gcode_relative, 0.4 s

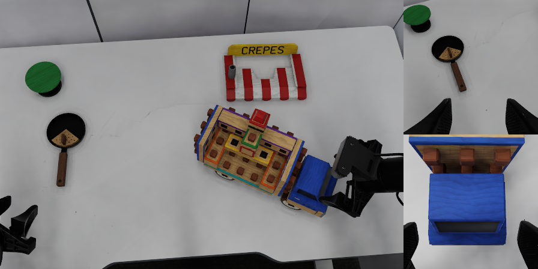R 257 -280 163, 25 45 -86, 88 -48 0, 86. L 224 296 207, 70 -27 -66, -37 -93 0, 46. Camera 24 -13 940, 40 -2 -92, -6 -100 0

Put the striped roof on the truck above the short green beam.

T1 G91 G1 X-3.4 Y-2.1 Z7.0 A1.3 B-2.0 C-5.0 S87.3
T2 G91 G1 X13.7 Y19.0 Z11.2 A4.2 B0.8 C4.2 S46.1
